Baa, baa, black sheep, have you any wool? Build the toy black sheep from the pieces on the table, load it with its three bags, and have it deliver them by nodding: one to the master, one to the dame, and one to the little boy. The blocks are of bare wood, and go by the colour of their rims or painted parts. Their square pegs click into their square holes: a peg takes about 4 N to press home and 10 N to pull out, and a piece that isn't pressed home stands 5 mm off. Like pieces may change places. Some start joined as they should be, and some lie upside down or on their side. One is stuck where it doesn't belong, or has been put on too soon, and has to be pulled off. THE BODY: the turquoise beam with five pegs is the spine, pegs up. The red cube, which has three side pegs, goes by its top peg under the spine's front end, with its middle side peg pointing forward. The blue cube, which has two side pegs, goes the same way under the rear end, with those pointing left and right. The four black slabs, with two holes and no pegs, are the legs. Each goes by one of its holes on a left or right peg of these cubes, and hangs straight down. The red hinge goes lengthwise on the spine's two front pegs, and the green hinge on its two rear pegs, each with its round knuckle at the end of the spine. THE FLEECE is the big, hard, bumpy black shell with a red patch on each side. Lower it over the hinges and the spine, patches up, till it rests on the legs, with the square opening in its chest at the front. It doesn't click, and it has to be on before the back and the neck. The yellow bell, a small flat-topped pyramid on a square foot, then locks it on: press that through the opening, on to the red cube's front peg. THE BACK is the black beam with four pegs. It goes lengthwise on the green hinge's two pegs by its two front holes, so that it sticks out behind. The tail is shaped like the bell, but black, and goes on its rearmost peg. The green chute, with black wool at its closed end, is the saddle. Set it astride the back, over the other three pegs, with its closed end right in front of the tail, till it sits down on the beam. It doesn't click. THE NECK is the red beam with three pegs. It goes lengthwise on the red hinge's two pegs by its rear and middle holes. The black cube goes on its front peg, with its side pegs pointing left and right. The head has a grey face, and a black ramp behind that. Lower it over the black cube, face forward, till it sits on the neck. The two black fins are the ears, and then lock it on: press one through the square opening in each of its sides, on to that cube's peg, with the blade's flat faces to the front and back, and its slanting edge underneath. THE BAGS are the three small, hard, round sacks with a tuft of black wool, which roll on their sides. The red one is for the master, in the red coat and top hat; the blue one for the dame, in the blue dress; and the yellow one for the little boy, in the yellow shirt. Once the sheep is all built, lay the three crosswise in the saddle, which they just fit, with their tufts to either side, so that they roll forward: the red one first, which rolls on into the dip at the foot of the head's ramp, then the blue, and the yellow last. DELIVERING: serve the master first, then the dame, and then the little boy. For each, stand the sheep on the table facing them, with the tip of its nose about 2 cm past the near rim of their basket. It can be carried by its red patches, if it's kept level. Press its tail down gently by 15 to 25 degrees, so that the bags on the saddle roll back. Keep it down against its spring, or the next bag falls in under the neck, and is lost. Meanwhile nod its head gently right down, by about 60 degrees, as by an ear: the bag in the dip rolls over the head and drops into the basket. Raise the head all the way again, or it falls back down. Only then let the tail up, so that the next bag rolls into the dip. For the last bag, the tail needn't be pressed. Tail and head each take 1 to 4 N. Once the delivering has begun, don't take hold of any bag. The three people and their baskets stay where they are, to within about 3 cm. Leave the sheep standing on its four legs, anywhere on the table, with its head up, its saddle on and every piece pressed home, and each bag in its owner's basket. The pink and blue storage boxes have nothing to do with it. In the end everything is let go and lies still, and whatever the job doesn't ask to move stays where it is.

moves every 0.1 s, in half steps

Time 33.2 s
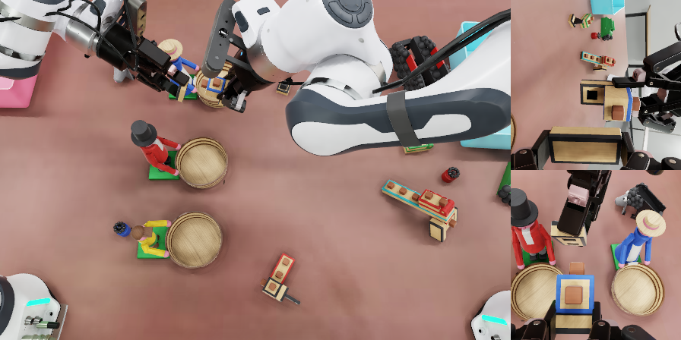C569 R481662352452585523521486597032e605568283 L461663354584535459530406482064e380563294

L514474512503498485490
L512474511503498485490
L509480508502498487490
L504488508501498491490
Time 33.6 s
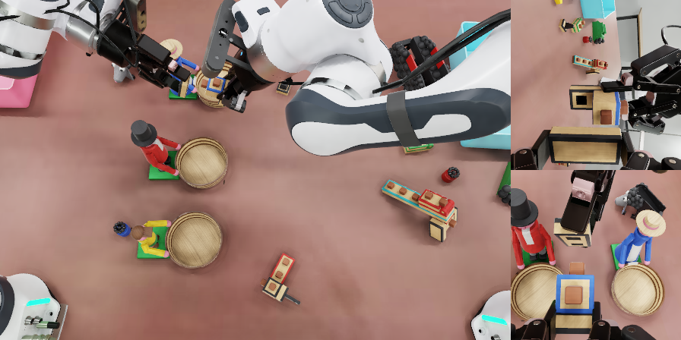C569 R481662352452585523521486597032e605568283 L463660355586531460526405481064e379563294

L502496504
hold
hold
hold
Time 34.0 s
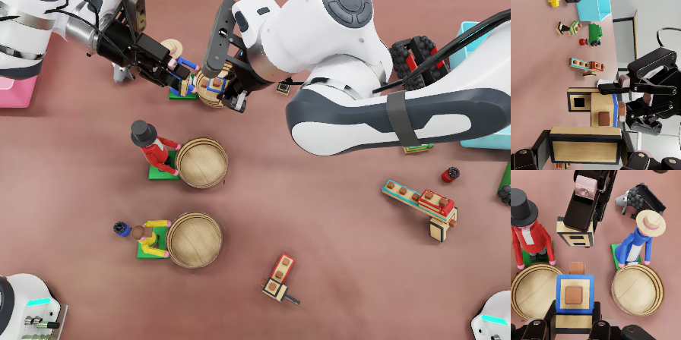C569 R481662352452585523521486597032e605568283 L463660355587530460524405481064e379563295

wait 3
L504500501
L512500501499502504490
L516500501
L519502500498502506490
L517506499498500506490
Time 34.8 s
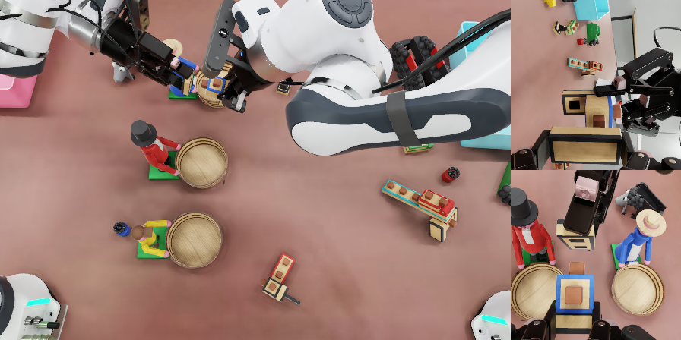C569 R481663352452585523521486597032e605568283 L465659355586529459523405480064e379563295

L516510501496500507490
L514512500496498507490
L515512503497498508490
L515512503497498508490
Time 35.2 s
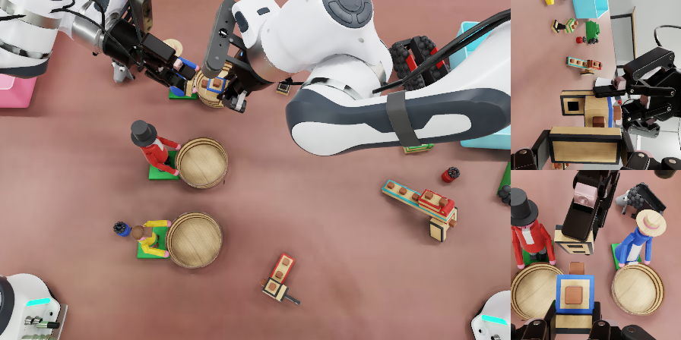C569 R481663352452585523521486597032e605568283 L466659355586529458523405480064e380564295

L517512504497498508490
L517512504497496508490
L517512504497496508490
L517512504497496508490
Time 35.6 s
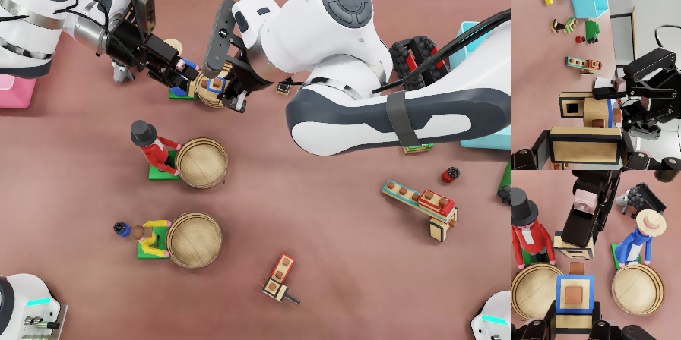C569 R481663352452585523521486597032e605568283 L467660354586529458523405481064e380564296

L514512504497496508490
L511510505497496508490
L511510505497496508490
L508510506497496508490
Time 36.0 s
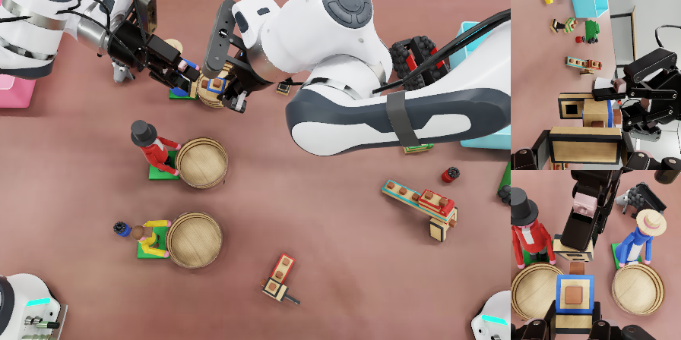C569 R481663352452585523521486597032e605568283 L468660354586529458523405481064e380564296

L508510506497496508490
L507508504498498506490
L505504503
hold
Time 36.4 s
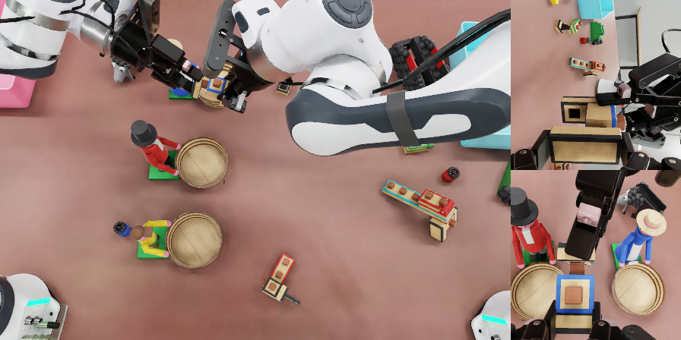C569 R481663352452585523521486597032e605568283 L469661355586531459526405482064e381564296

hold
hold
hold
hold
hold
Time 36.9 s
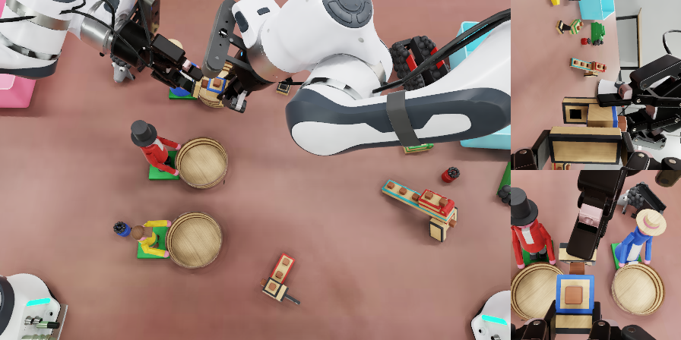C569 R481663353452585523521486597032e605568283 L469661355586531459526405482064e381564296

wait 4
L499500497
hold
L501500496
hold
L502500497
L502500497
L502500497
L503500495
L505500496
L505502496
L505502496
L508502496
R498498499 L509502497
R498496499 L511502495
R498496499 L513504494
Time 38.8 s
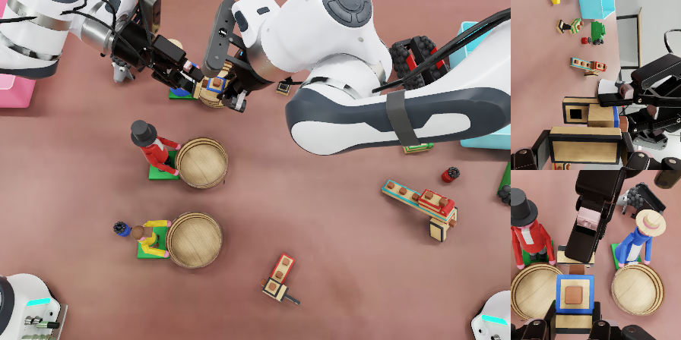C569 R481663352452585523521486597032e605568283 L470661355585531458526405482064e381564296

R496496499 L515504496
R496498502 L513504499
R495496504502502501490 L514504500
R493494503 L518504498
R491494503 L520506499
R488492504501500503490 L521506497501500498490
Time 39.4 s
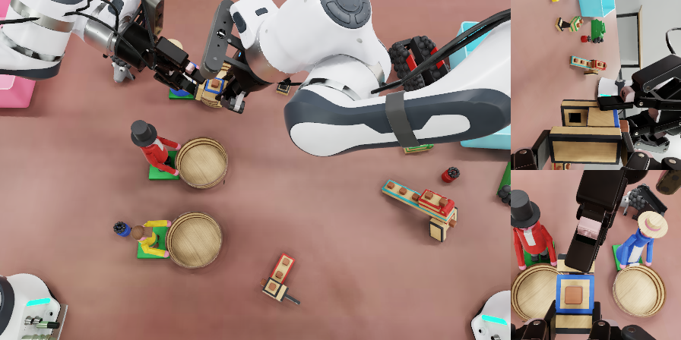C569 R480662352452585522521486597032e605568283 L471662354585532458526405482064e382564296

R487490506 L523506498502500497490
R484488506 L523506498503498495490
R482486505502500504490 L526506498504496498490
R479484506 L528506497504494498490
R478484505503500507490 L529508495503496502490
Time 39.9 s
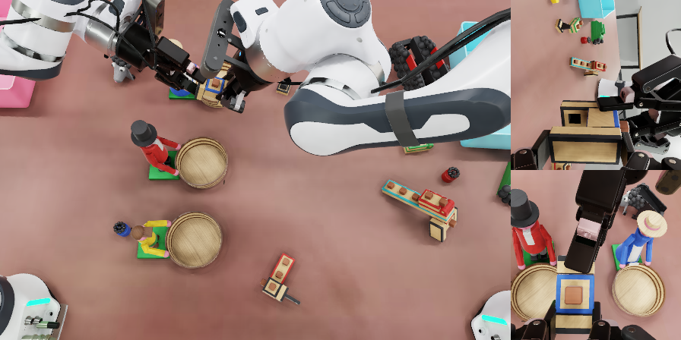C569 R480663352452585523521486597032e605568283 L471662354585531459526405482064e382564296

R474482502503500507490 L530508491499498504490
R470480502503500507490 L532508488497500505490
R468476501503500507490 L533508486494504506490
R466476501502500508490 L536508485492506504490
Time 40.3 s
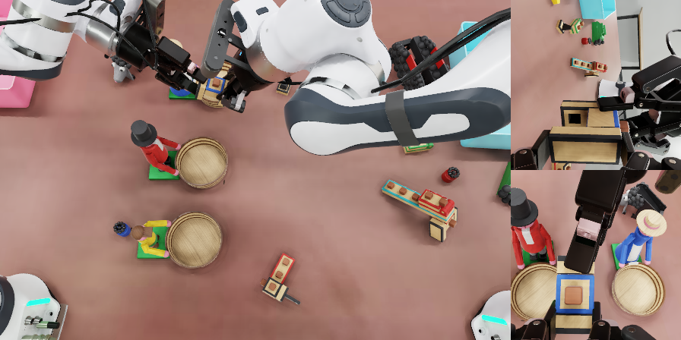C569 R481663353452585523521486597032e605568283 L471662354585532459527405482064e382564296

R461474501503500509490 L539510485492508502490
R460472500503498509490 L542510484494506498490
R455470499503498509490 L544510481496506495490
R452466497504498512490 L545510479499504494490
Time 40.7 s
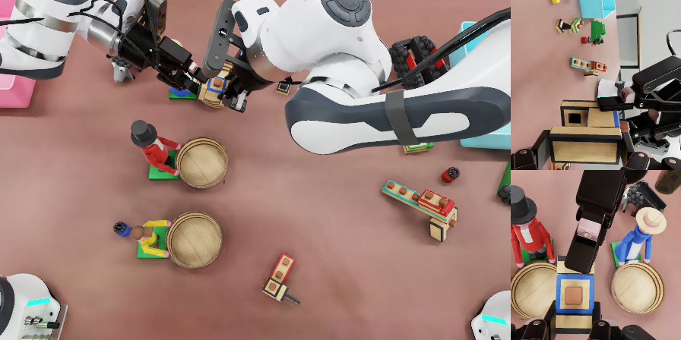C569 R481663353453585522521486597032e605568283 L472663355585531458526405483064e382565297

R449464497504498512490 L547508480503500495490
R445460500504498512490 L549508480507500497490
R443460499506498513490 L550508478508498498490
R441458499504498515490 L553508478508500503490
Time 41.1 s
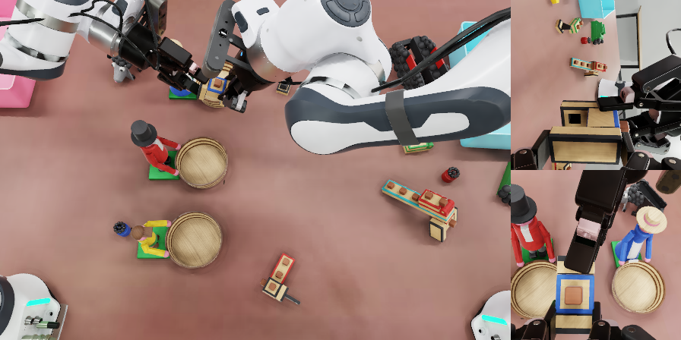C569 R481664353453585522521486597032e605568283 L472663355585531458526405482064e383565297

R500500500500500500490 L500500500500500500490
L500500500
hold
hold
R500500500500500500514
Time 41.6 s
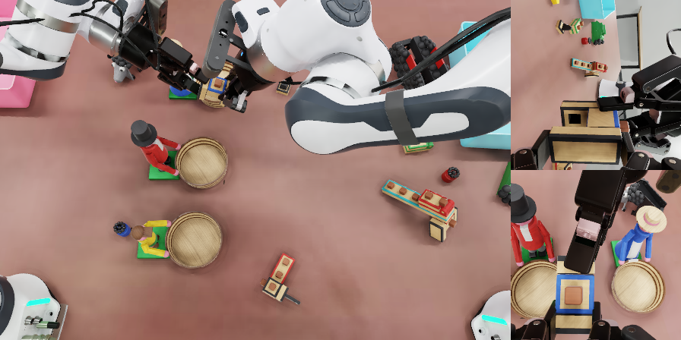C569 R481664353453586522521487597032e605568283 L472663355585531458526405482064e383565297

R500500500500500500514
R500500500500500500514
R500500500500500500510
R503504499 L496500502
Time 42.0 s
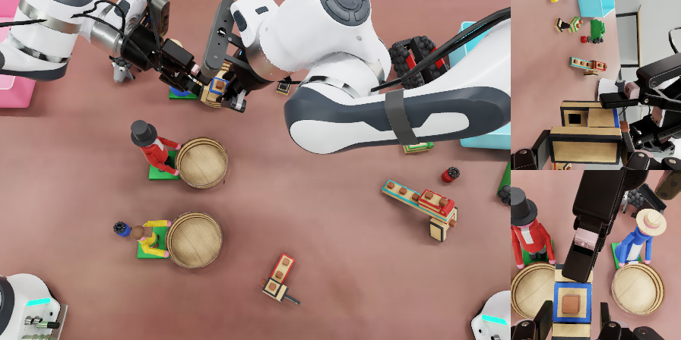C569 R481663353453585522521486597045e605568283 L473663354585531458526405482064e383565297

R504506501 L494498506
R504506501 L493498507
R504504501 L494498506
R504502501
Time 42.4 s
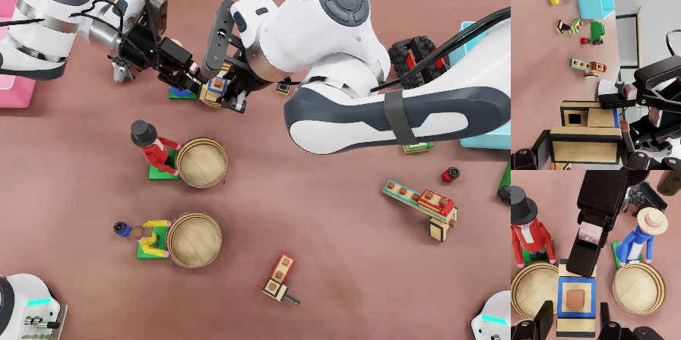C569 R481664353453585522521487597045e605569284 L472663355586531458526405482064e382565297

R504500501
R504500501
R511488498
R519474496
R532450488
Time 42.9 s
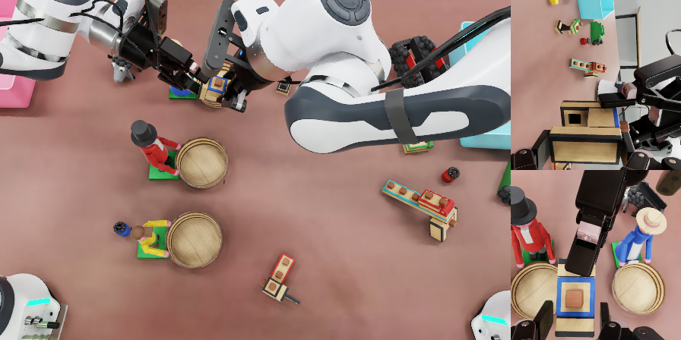C569 R481663353452585522522487597045e606568283 L472663355586531458525405482064e382565297

R547426480
R554424473
R559432469
R561466466499502490500
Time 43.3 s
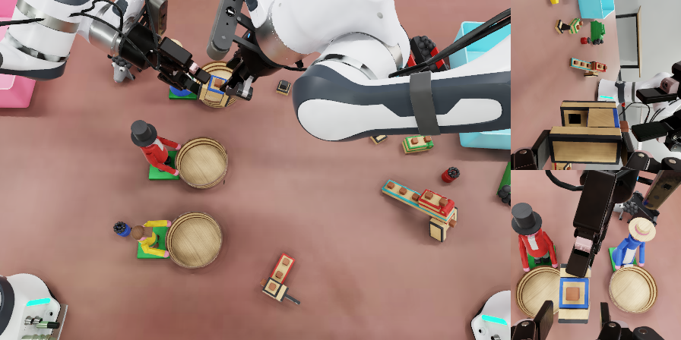C569 R484652352451585522522488597045e610564279 L472663355585531458525405482064e382565297

R563496467497504486500
R575526466491508477500
R588542465487512472500
R582538470487512477500
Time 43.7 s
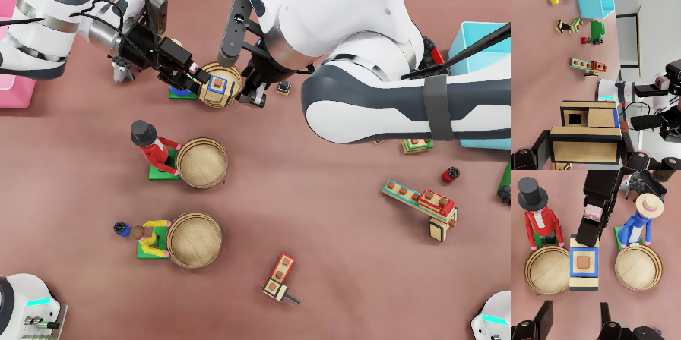C569 R492656348460590518522490597045e611562275 L472663355585531458526405482064e382565297

R587536474488516475507
R594536471487518472507
R594536471487518472506
R599536470488518471500
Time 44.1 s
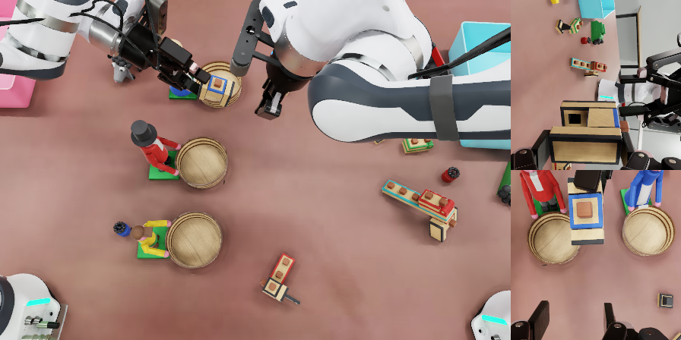C569 R502662345471595512526496596052e612561274 L472663355585531458526405482064e382565297

R602538469488520468500
R598536471489518469500
R600538473489518469500
R601540474490518467500
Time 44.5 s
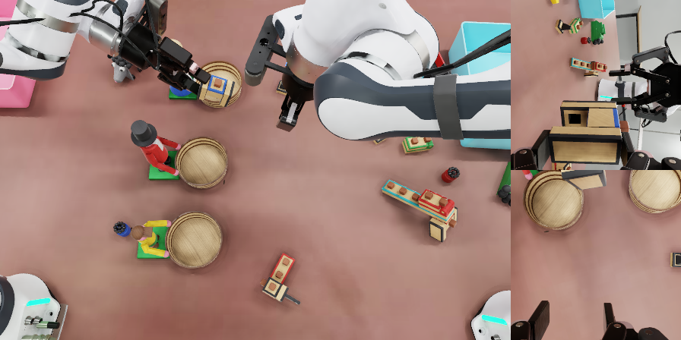C569 R513669341485599503533502594052e612561273 L472663355585531458526405482064e382565297

R598538476492516468500
R598540476492516466500
R598540476492516466500
R592538477492516468500
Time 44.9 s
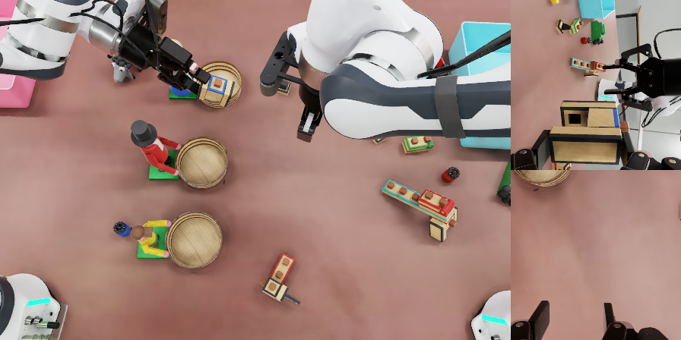C569 R525675337500600496539504592052e613561274 L472663355585531458526405482064e382565297

R589544478490516467500
R590548476489516466500
R584548479489514469500
R584552479488514468500
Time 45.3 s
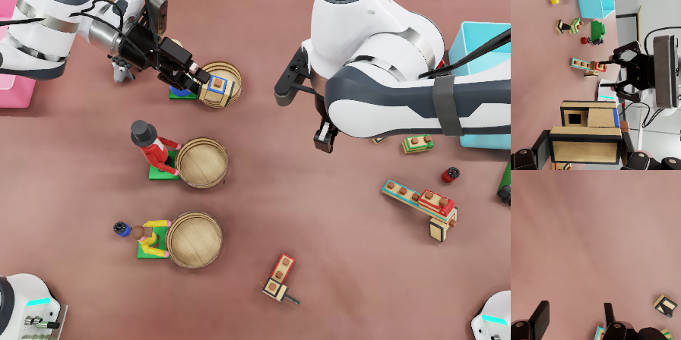C569 R537681333513598488546505589052e613562276 L472663355585531458526405482064e382565297

R586554478488514468500
R581550479489514469500
R581550479489514466500
R584550479489514466500
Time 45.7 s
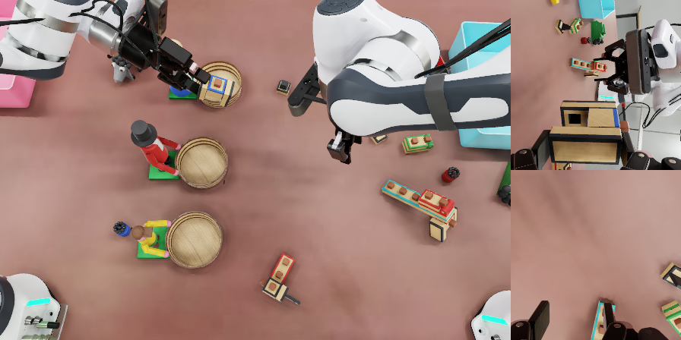C569 R548689329525594478553506585052e612564280 L472663355585531458526405482064e382565297

R580546481490514467500
R580548481489514466500
R583548480489514466500
R579546483488512468500
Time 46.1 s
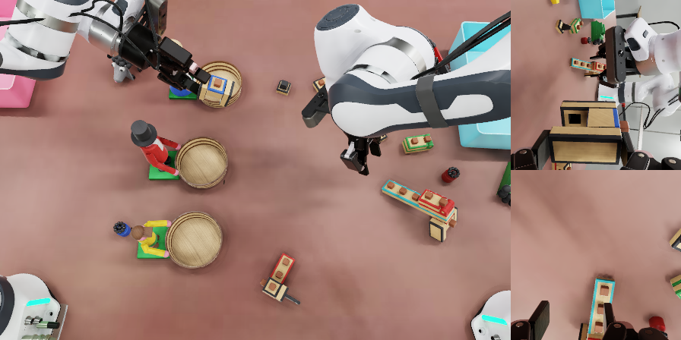C569 R560696325536587468559505580052e611567285 L472663355585531458526405482064e382565297

R569540486491510470500
R560534489492508473500
R549526494495508475500
R540520498497506479500
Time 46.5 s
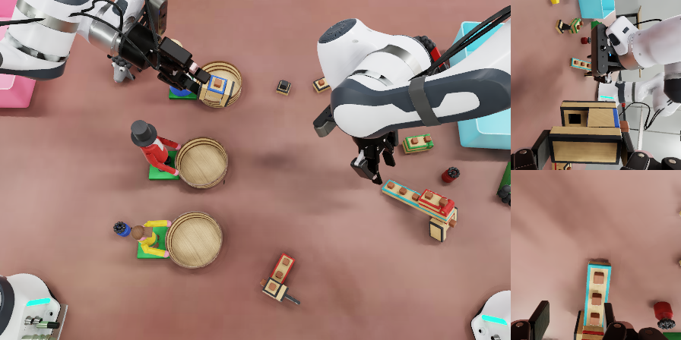C569 R568701322543581460563504577052e610571290 L472663355585531458526405482064e382565297

R535514502498504482500
R529510503501502484500
R526508505500502486500
R524506504502502487500
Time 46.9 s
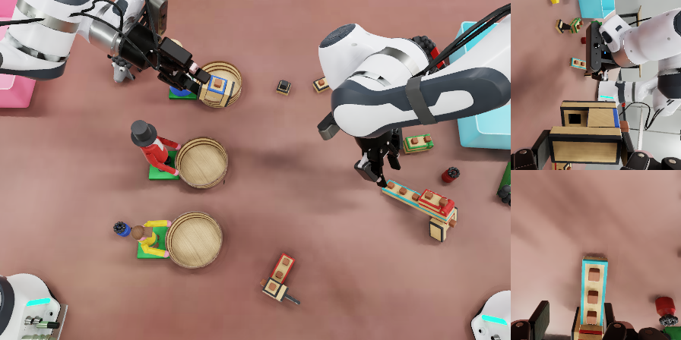C569 R571703321545578457565504576052e610572292 L472663355585531458526405482064e382565297

R524506504502502487500
R527508503503502485500
R524506504503502485500
R520504506502500487500
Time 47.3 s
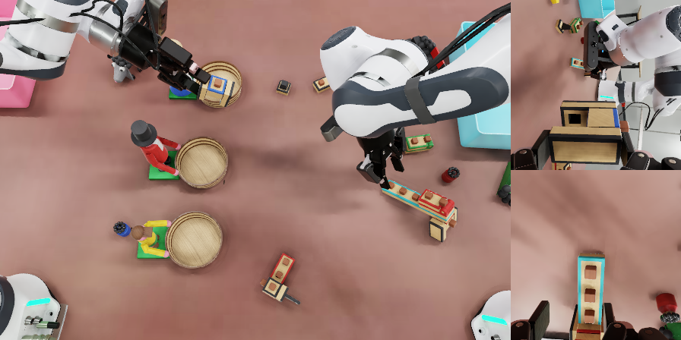C569 R573705321547576455567503574052e610573293 L472663355585531458526405482064e382565297

R514502507502498489500
R512500508504498491500
R511498509504498491500
R512498508504498491500
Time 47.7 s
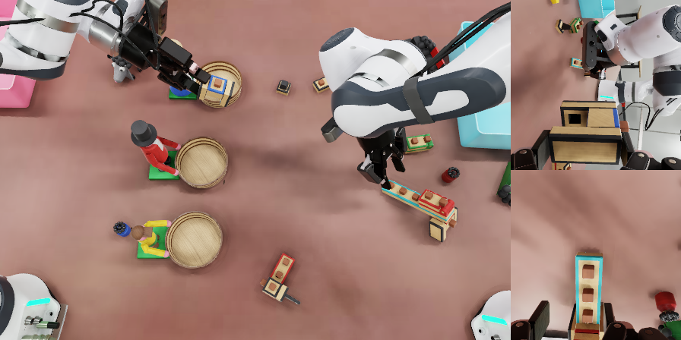C569 R574705321548575455567502575052e609574294 L472663355585531458526405482064e382565297

R509498508504498493500
R505500503
hold
hold
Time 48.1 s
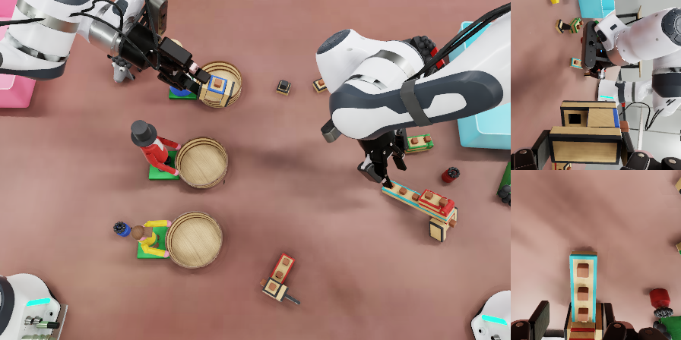C569 R574705322550575457566499575052e609574294 L472663355585531458526405482064e382565297

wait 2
R502504501
R502510504497500501500
R512524493
R520538484
R526548479
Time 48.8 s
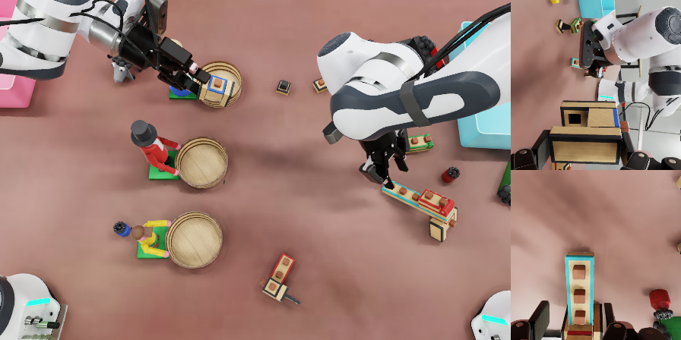C569 R576707321551574456566499575052e608575295 L472663355585531458526405482064e382565297

R530554472
R528546473
R521534476
R515522481
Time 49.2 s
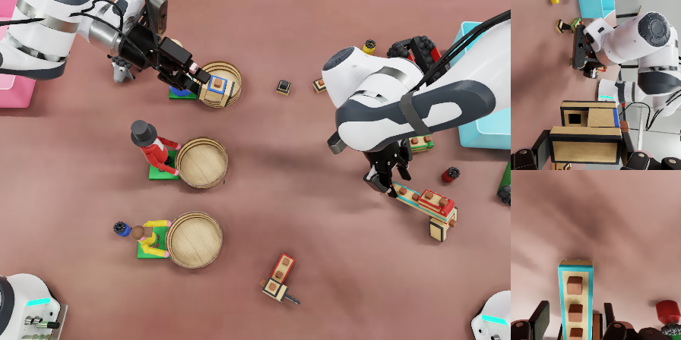C569 R580713318552573455566500575052e608577296 L472663355585531458526405482064e382565297

R511514488
R508510491
R507508493
R507508493
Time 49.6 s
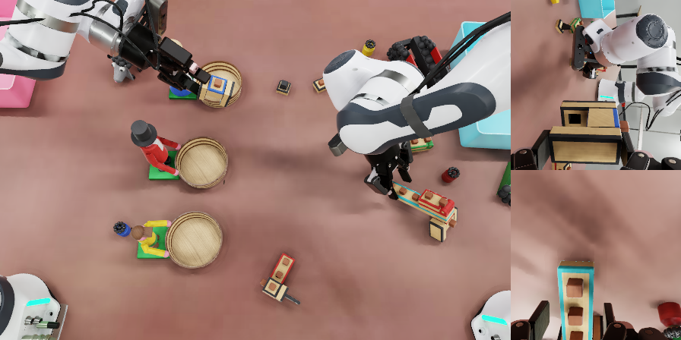C569 R580714318552573455566500575052e608577297 L472663355585531458526405482064e382565297

R507506493
R507506493502502504493
R506504494503502502493
R505500496503500502493
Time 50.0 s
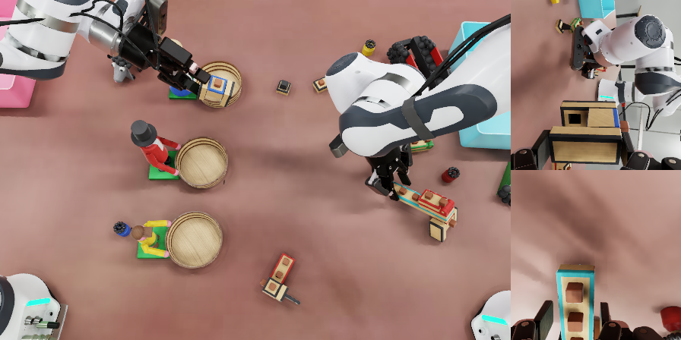C569 R581716317550574455566500575045e609577297 L472663355585531458526405482064e382565297

R504494498
R501492498
R500490500
R498492499
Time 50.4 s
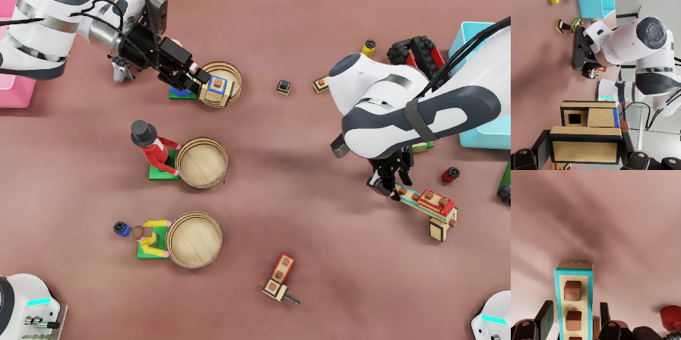C569 R581715317550574456566500575045e609576296 L472663355585531458526405482064e382565297

R498496499
hold
hold
hold
hold
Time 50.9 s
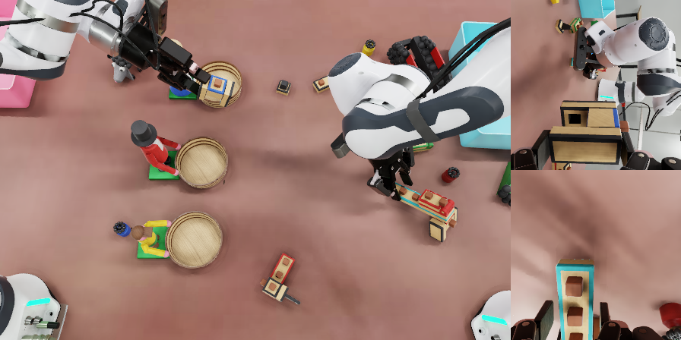C569 R581715317550575456566499575045e609575295 L472663355585531458526405482064e382565297

R497502501498502499460
R497502501498500499460
R497502501498500499460
R497502501498500499470
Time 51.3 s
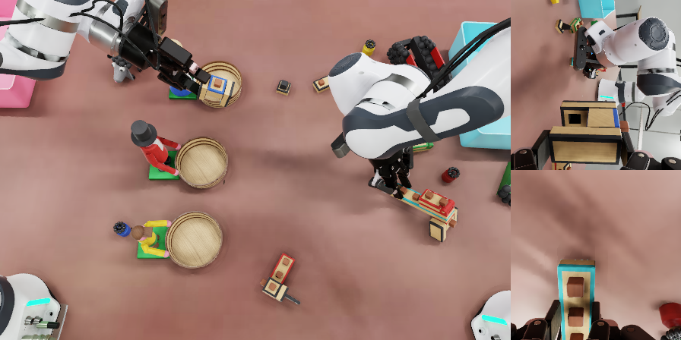C569 R581715317550575456566499575031e609575295 L472663355585531458526405482064e382565297

R497502501498500499470
R497502501498500499470
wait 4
L514504500502496501490
L528506502503494502490
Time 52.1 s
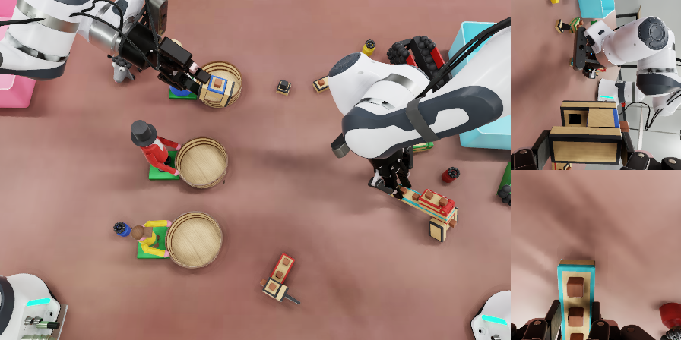C569 R581715317551574456566500575031e609575295 L472663355585531458526405482064e383565297

L558512507509486504490
L583516512511478505490
L582514511511478505490
R498496499 L586516504511476505490
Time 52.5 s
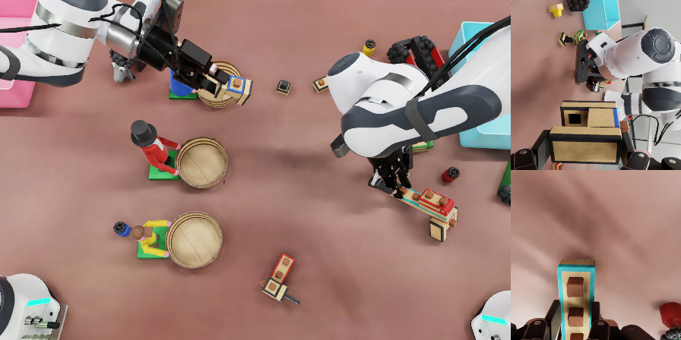C569 R581715317551574456566500575031e609576296 L482665356587535465529407478064e386565296

R498490499 L585518509511474505490
R498484499 L584518510512472503490
R496466502502502504490 L587520510512472503490
R498448503504504505490 L590522509514472504490
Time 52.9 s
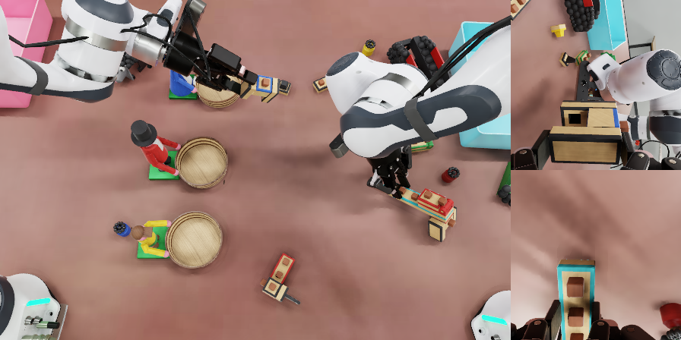C569 R580714317551574456566500575031e609575295 L496666357589539477534409478064e390565293

R499434504504506508490 L586524511516472506490
R488414514508514513490 L583524512517474504490
R477402521511520519490 L583524516515476503490
R470398523512522522490 L578524520515478503490
